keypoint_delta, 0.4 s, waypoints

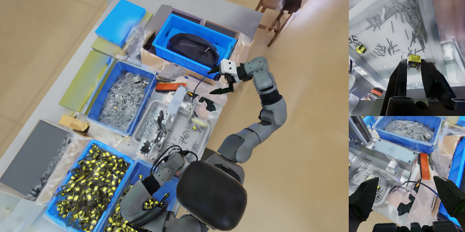R 146 590 302, -81 59 -3, -2 3 100, 82. L 11 765 36, 3 98 22, -77 16 -62, 19. Camera 853, 0 96 27, 100 0 0

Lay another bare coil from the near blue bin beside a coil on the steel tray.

R500500500 L547537546492495513482499505
